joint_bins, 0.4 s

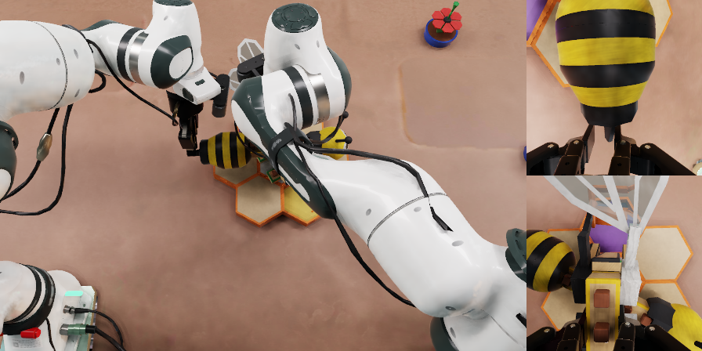R joints -60 -53 97 -106 58 106 -8, 341 -9 192, -1 3 -100, 51 -86 -3, 32. L joints -62 17 25 -122 -21 115 67, 339 202 112, -43 3 -90, -90 1 43, 26. Camera -89 19 1042, 36 1 -93, 0 -100 -2

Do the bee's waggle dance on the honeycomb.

128 128 128 128 128 128 128 0 119 103 127 91 114 153 90 76
